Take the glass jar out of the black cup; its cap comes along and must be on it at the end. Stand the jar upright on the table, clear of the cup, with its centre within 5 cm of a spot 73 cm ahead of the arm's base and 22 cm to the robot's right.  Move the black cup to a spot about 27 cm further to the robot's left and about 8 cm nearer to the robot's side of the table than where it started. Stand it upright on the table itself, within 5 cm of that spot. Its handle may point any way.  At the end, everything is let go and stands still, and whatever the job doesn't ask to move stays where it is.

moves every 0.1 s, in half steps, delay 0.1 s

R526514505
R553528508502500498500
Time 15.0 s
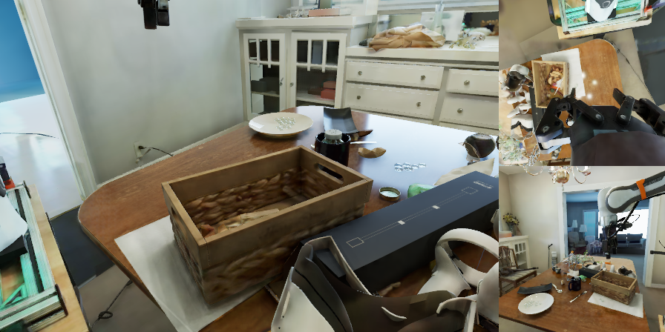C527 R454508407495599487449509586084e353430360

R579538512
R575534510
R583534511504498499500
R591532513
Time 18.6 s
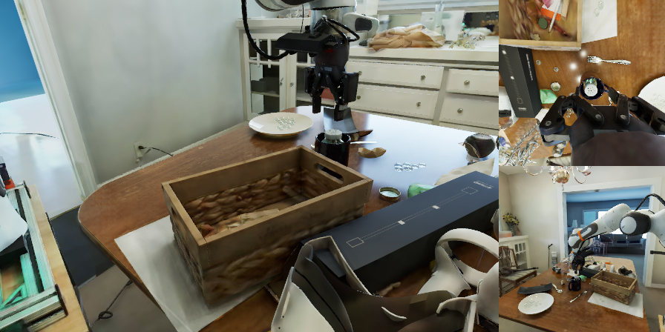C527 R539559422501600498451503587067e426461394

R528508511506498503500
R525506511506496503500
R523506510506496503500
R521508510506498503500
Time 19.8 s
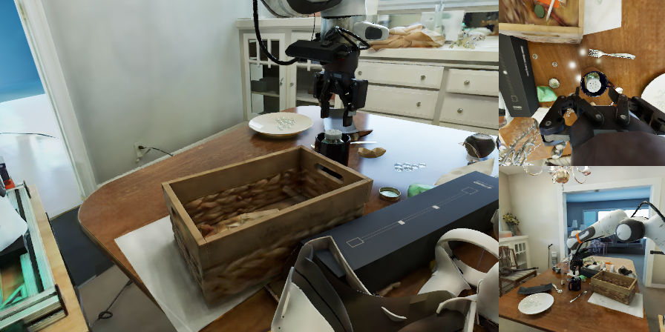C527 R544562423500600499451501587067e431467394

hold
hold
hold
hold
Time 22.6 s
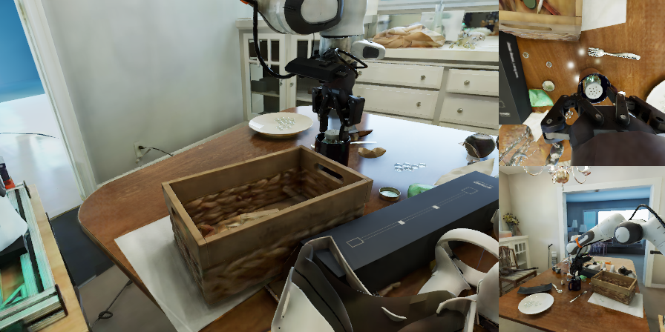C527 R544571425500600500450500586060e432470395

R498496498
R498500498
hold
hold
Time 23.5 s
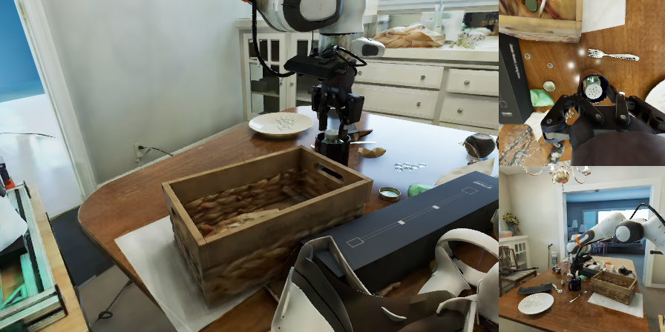C527 R543570424500600500450500587059e432469395

R502502500500500500460
R502502500500500500460
R502502500500500500460
R502502500500500500461
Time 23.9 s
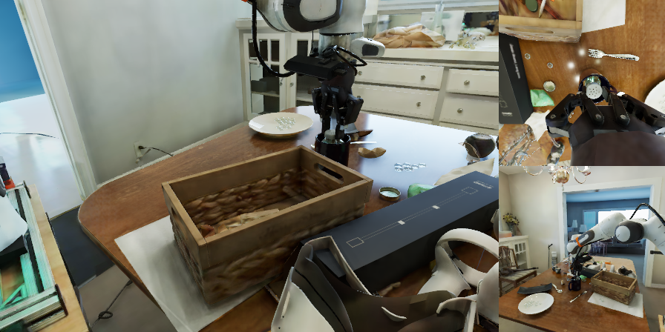C527 R543570424500600500450500587039e432469395

R502502500500500500461
R502502500500500500461
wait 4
R501468504
R499436506
R499400508
R493370507
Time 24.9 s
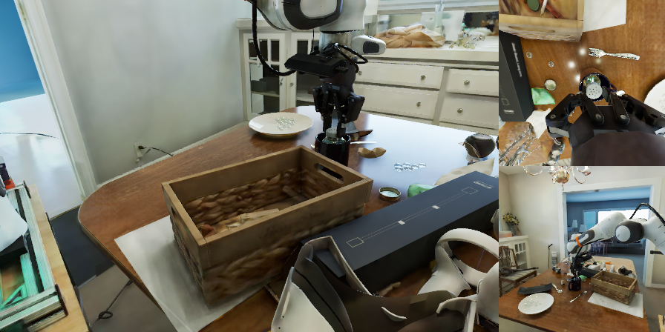C527 R544567424501600500449501586039e431468395

R489350506
R487344504
R474366532
R463390558
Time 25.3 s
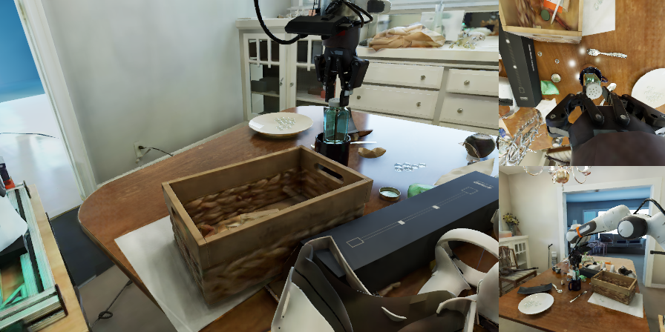C527 R544548425501600500449501586039e429464394

R453432581
R446464594
R447482592
R445488588
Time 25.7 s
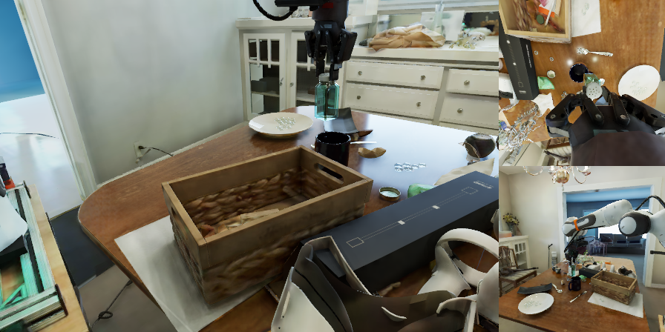C527 R539538437502600500449501586039e425461396

R447488582
R447488580
R447492580
R447494580
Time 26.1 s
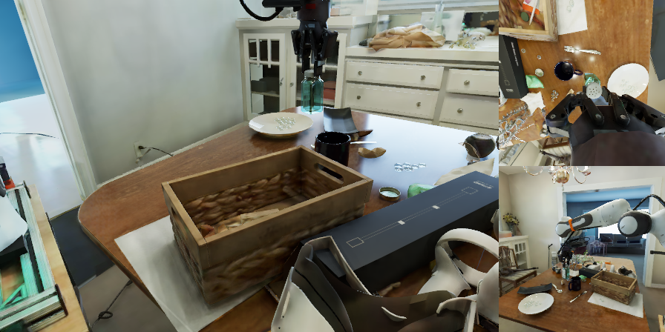C527 R533539451501600500449501586039e423461401

R449496578
R456522565
R464548554
R475552536
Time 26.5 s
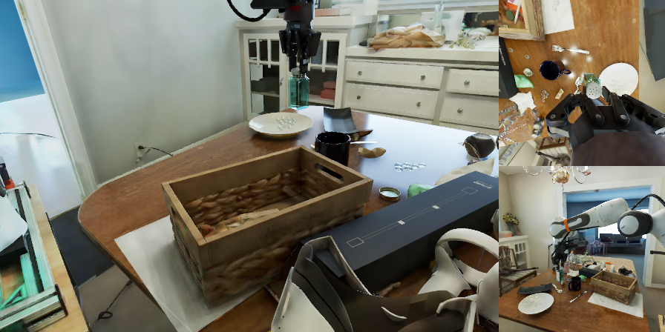C527 R527540463501600500449500586039e422462405

R488568520
R496578509
R499570504
R498572502
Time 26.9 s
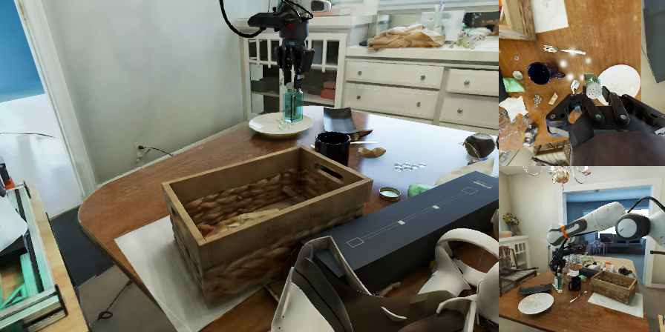C527 R524551466499600499449501586039e422464407

R497566504
R497558504
R497542506
R497534506
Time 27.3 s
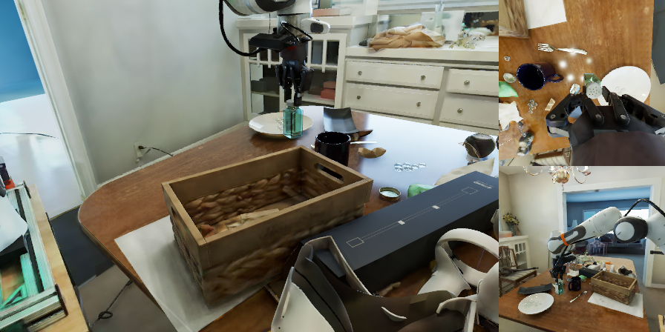C527 R525562466499600498449501586039e424467408

R497526506
R497524506
R497520506
R497516506
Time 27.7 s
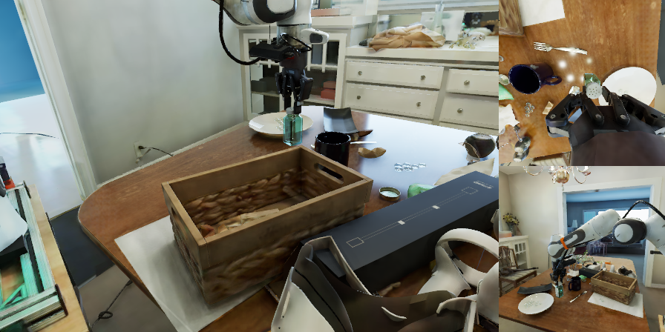C527 R524568466500600498449501586039e424469409

R499514506
R499512506
R499514506
R499512506
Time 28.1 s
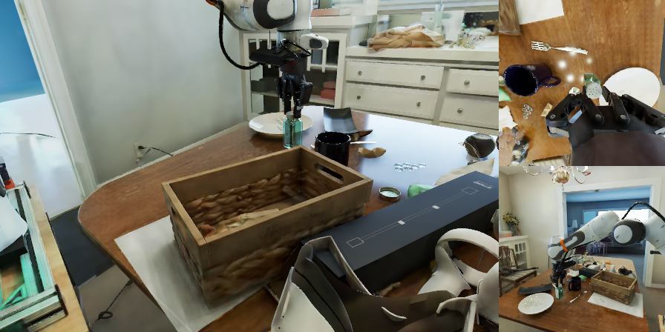C527 R524570466500600498449501586039e425469409

R497508506
R497502506
R497502506
R497502506
R497502506
R497502504
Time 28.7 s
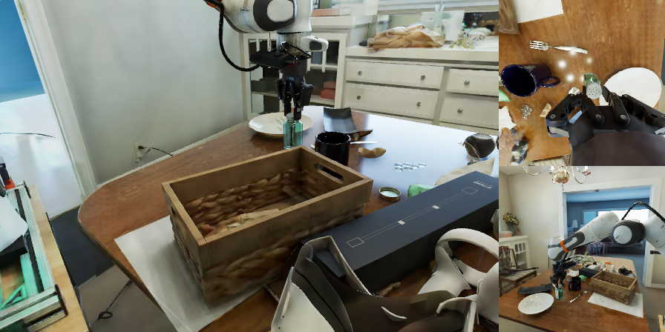C527 R525571466500600499449501586039e425470409

R496502501
R496502501
R496502501
R496502499
R496502499
R494502499
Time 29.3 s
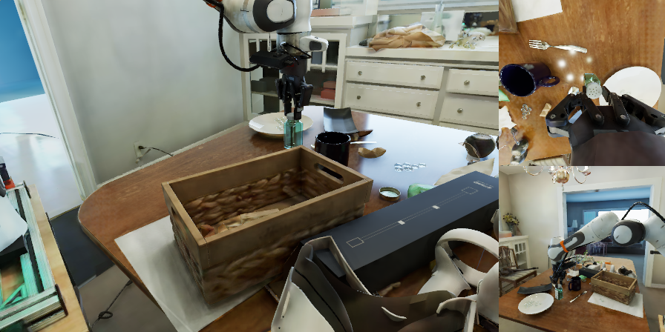C527 R525571466500600499450501586039e425470409

R494502501
R496502501
R496502501
R496502501500500502527
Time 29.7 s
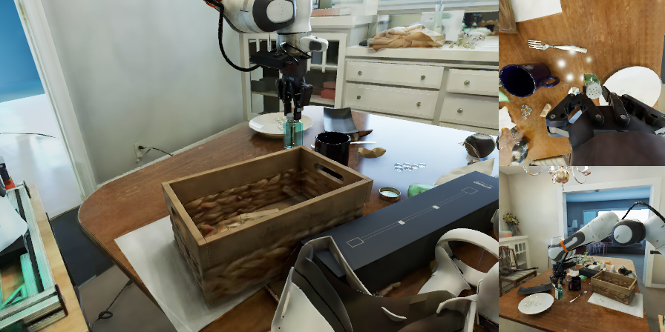C527 R525572466500600500450501587039e425470409

R496502501500500502527
R496502501500500500527
R500498500500500500521
R508490499500500498512
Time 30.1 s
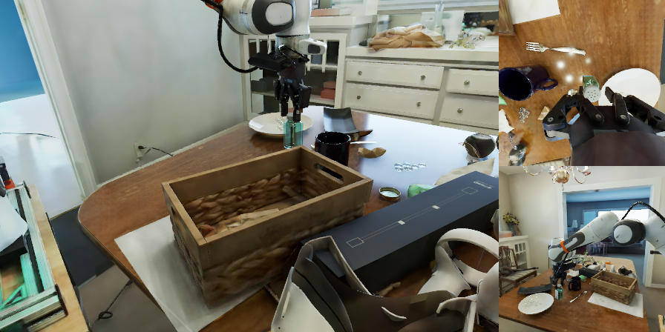C527 R523573466499600500450500587057e425470409

R510488500
R510488500
R510490500
R508492499
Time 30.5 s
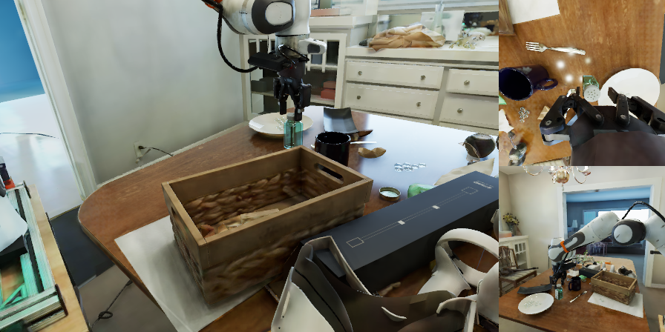C527 R523572467499600500450500587065e425469409

R506496499
R504500499
hold
hold
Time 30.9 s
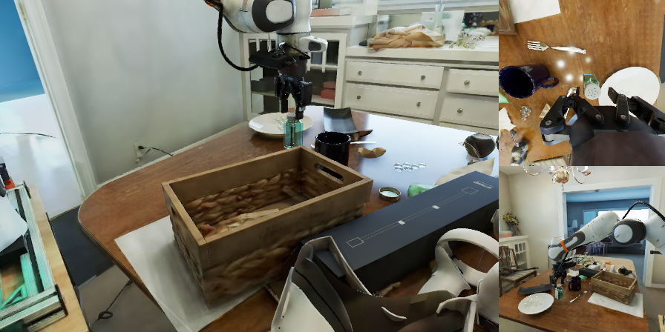C527 R524572466500600500450500587065e425469409

R503462496
R503424492
R514426466498500502495
R520442436497500504495
R523468421
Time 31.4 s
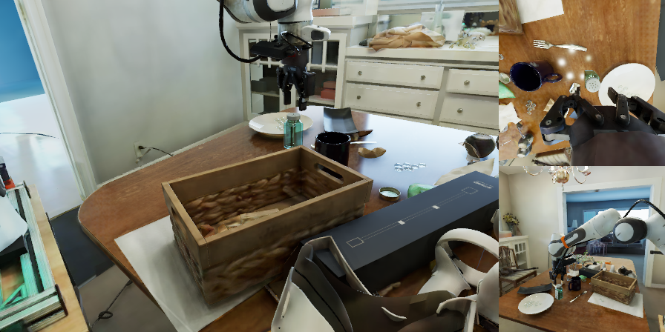C527 R527564465502600501451500587062e424467407

R527494409497496504495
R527508407497494506495
R523512409499494506500
R522512411499494506495
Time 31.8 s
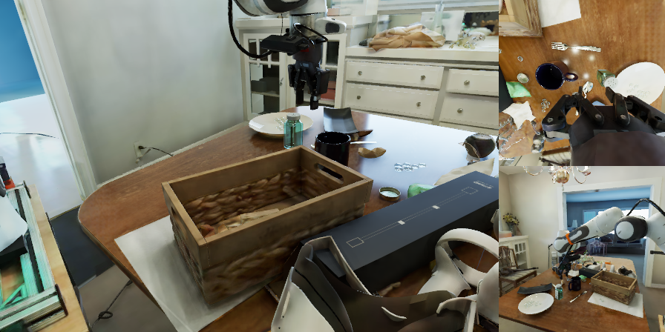C527 R533561453502600500452501588055e426466403

R524514413499494506495
R523516417499494504500
R525518417499494504495
R527518418501494504495
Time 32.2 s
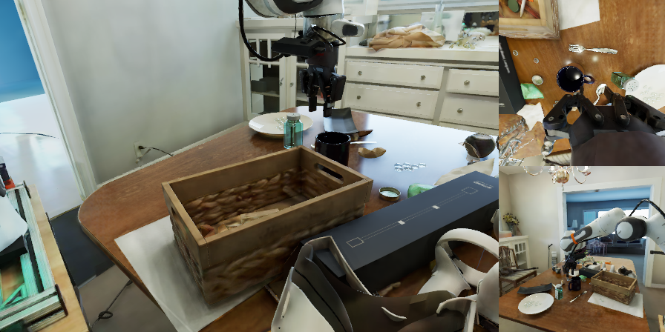C527 R539562439502600499452501588049e428466398

R528518424501494504500
R520516445501494504500
R520514457501494504496
R518512467502494502500
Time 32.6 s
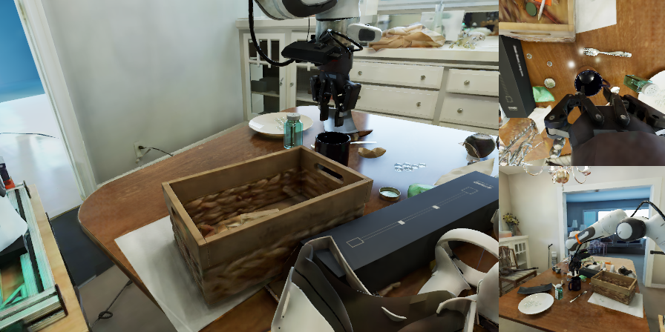C527 R543563427501600499452501588044e431467394

R518510471502494502500
R517510473502494502500
R514510476
R514510480
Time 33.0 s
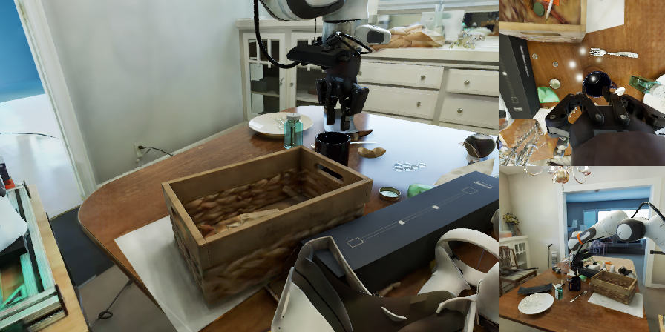C527 R545564422501600500452501588040e432468393

R511510484
R511508486
R511508486499496504500
R511508486499496504500
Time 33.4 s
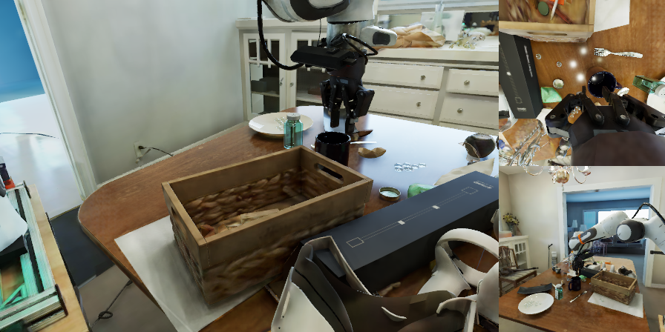C527 R547564419502600500452501588040e433468392

R506508489499494504500
R503508494501494504500
R498506498501494504500
R498506500501494504500
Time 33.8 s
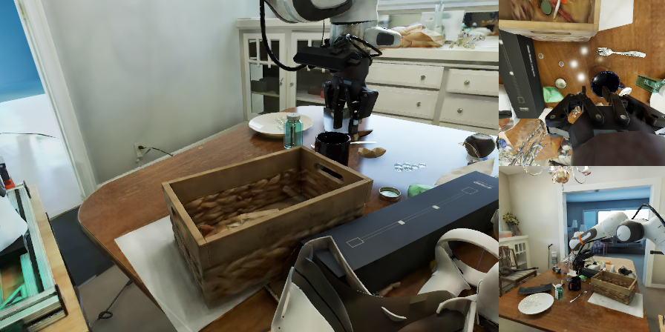C527 R548565417502600500452501588041e433469391

R498506500501494504500
R498506500501494504500
R498506500
hold
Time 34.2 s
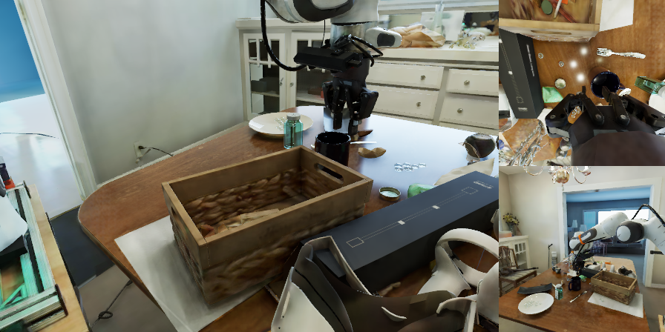C527 R548565417501600500451500587041e434470391

hold
hold
hold
hold
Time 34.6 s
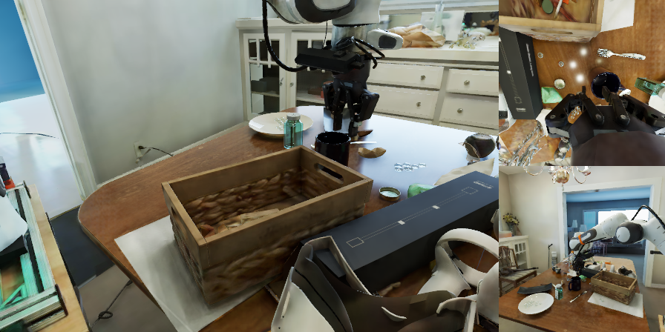C527 R548566417500600500450500586041e434471391

hold
R500516500500502500495
R500532500500502500495
R500542498
R502536498
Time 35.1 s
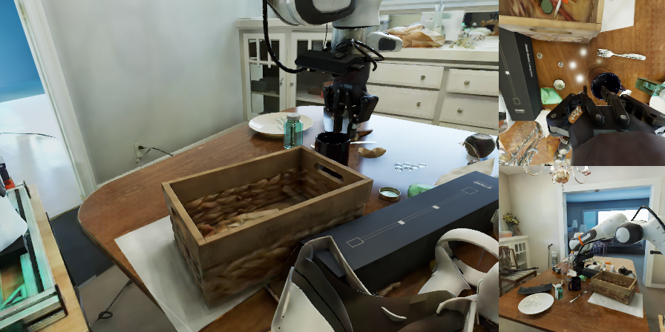C527 R548568417499600500450500586035e434471391

R506532501
R510526502
R512522502
R512522502501500494500
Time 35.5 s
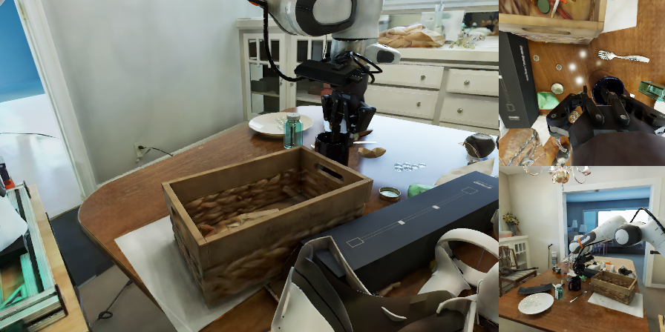C527 R547572416497600499450499587035e435473391

R512524502501500494500
R512524502501500494500
R512524502501500494500
R513516504501500494500
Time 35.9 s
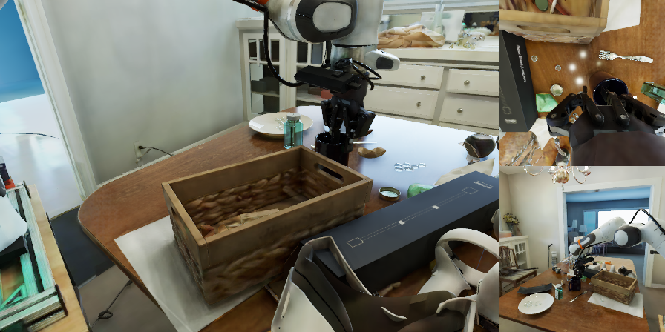C527 R547575416497600499450499587035e436474392

R513510504501500494500
R513504504501500492500
R514502503501500492500
R512502502501500492500
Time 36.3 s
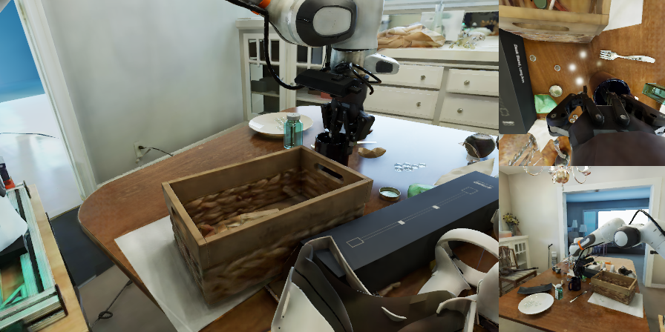C527 R547577416497600499450499587035e436475392

R510502502501500494500
R506504501
R502504500
R498504500
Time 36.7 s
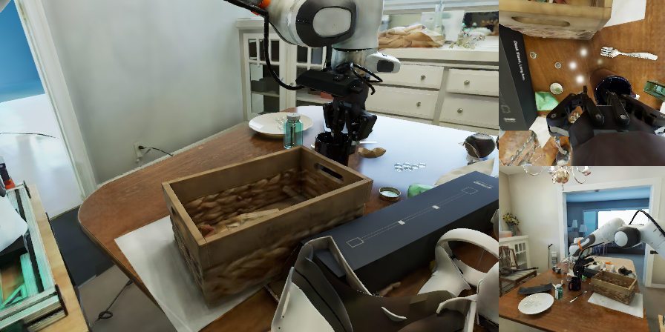C527 R549577417499600500450500587035e436476392

R496502497
R496500497
R496498497
R496498499
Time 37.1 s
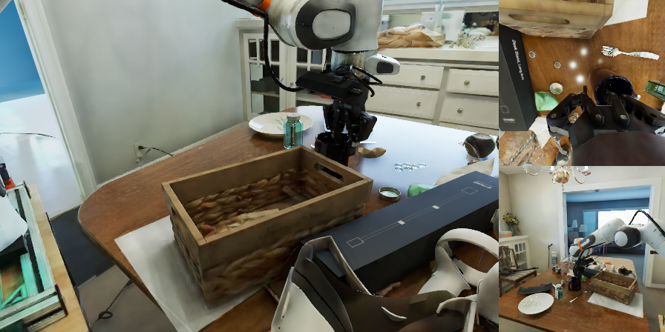C527 R549577417500600500450500587035e437476392

R496496499
R496496499
R498496498
R498496498
R498496498500500500465
R498496498500500500465
R498498498500500500466
R498498498500500500476
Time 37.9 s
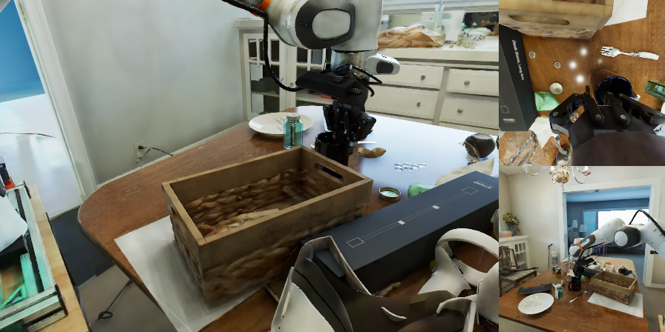C527 R548577417500600500450500587020e436475392

R498500500500500500485
R498502498500500500493
R498502498500500500493
R498502498500500500493
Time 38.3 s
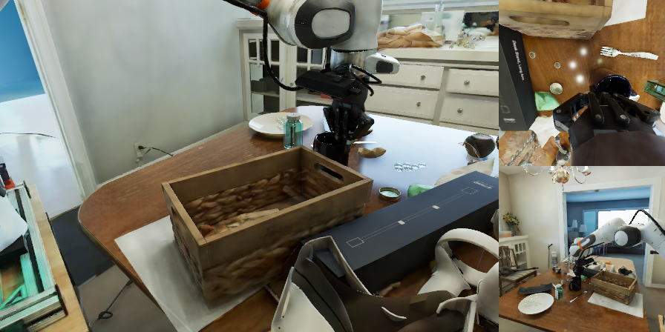C527 R548577417500600500450500587007e436475391

hold
hold
hold
hold
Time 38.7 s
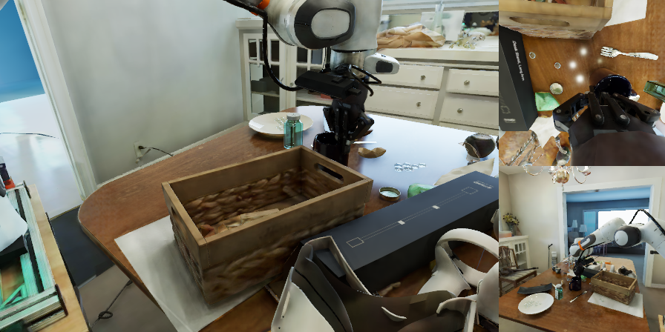C527 R548577417500600500450500587007e436474391

R495470503
R489438506
R464428520498490500493
R441426534498482500493
R432438537498480502493
R419454542500480502493
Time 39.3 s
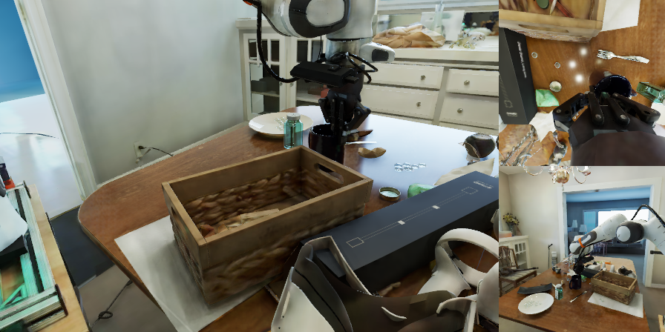C527 R545571419500600500446500584007e433469391

R415468542500480500493
R411474541498482498493
R409478540498486498493
R407478542498492498493
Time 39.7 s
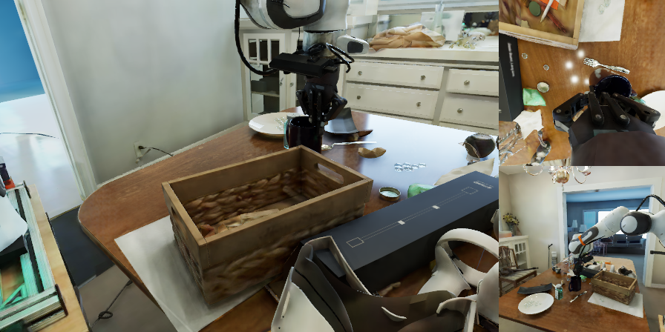C527 R533568426499600500438499579007e426460392

R409478542
R411480541
R411480541
R414480539499506496493
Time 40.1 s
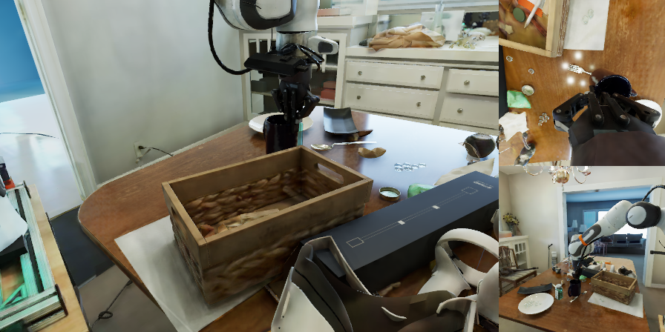C527 R519568433498600500434499575007e419452393

R415480542499506496493
R417480542499506496493
R419480542501508496493
R421482543501508496493
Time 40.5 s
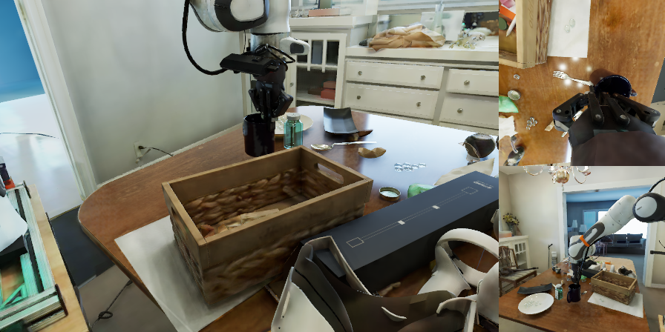C527 R505569439498600500433499574007e412447394

R421482543501508496493
R432482537499508494493
R443490532499508494493
R456498529499508494493
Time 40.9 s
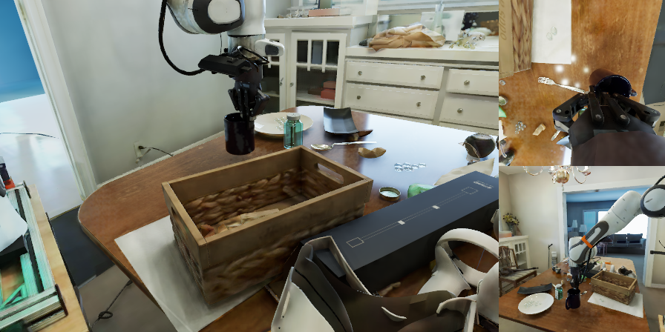C527 R493570445498600500433498574007e406443394

R467502525501510496493
R487498516501510496493
R502500511501510496493
R513502506501508496493
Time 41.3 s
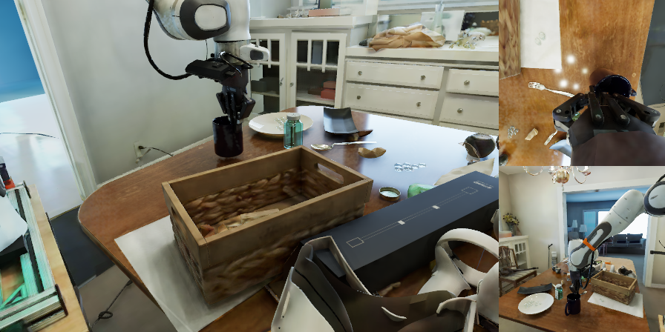C527 R485573448498600499433499574007e403442394

R517504507501508496493
R519506509501508496493
R521506510501508496493
R522508512501508496493
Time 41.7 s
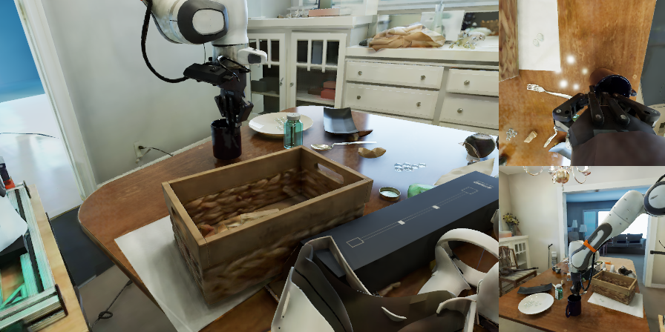C527 R484575448498600500433499574007e403442394

R524510513501508496493
R524512513501508496493
R524508513501508496493
R524502513501508496493
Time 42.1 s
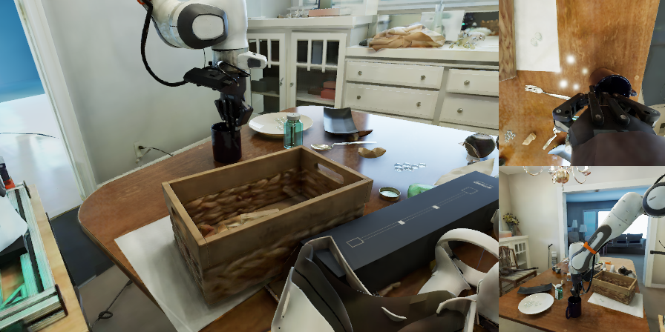C527 R483577448498600500433499574007e404442395

R522500512501508496493
R522500512501508496493
R522500512500508498493
R521500510500508498493
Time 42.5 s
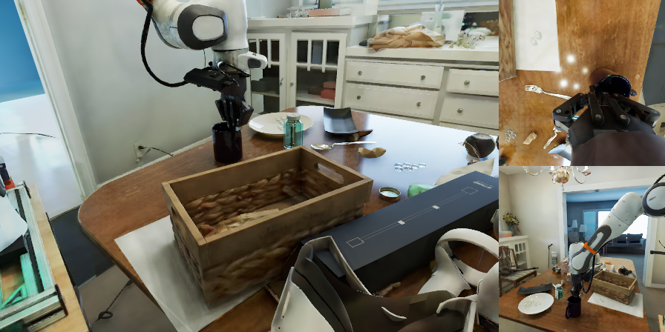C527 R484577448499600500434499575007e404443395

R519500509
R515500507
R511500506
R506500503
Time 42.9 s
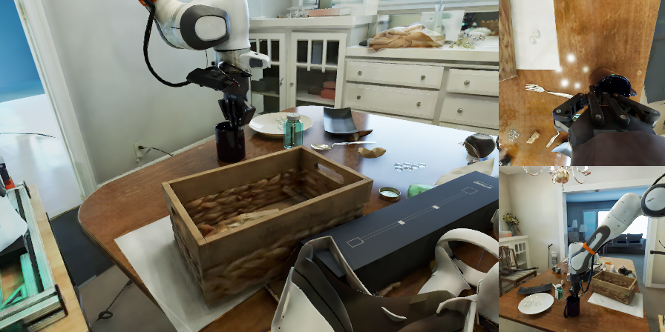C527 R486577449500600500436500577007e405443396

hold
hold
R496500497
R494500497
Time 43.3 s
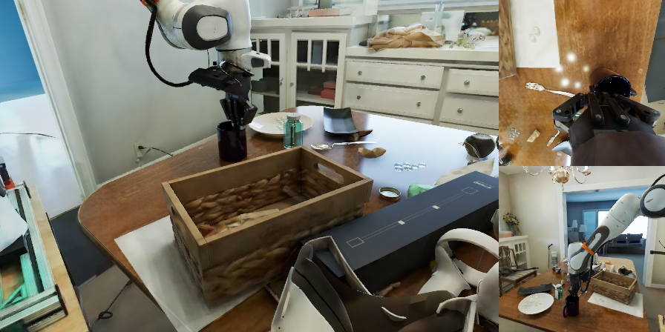C527 R487577450501600501436500577007e405444396

R494500497
R494500497
R494500497
R496500497
R496500497
R494500497498500502528
R494500497498500502528
R496500497498498502527
R498498500500498500519
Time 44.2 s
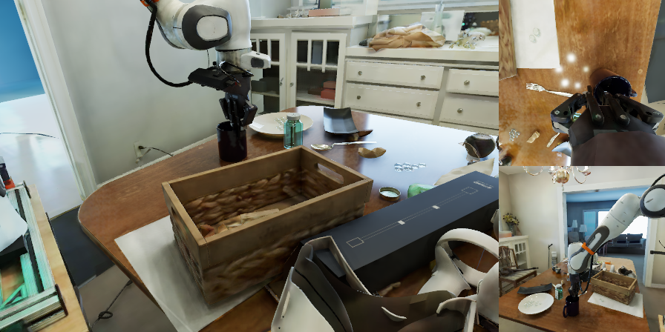C527 R486577449500600500436500577020e405444396

R500498500500498500510
hold
hold
hold
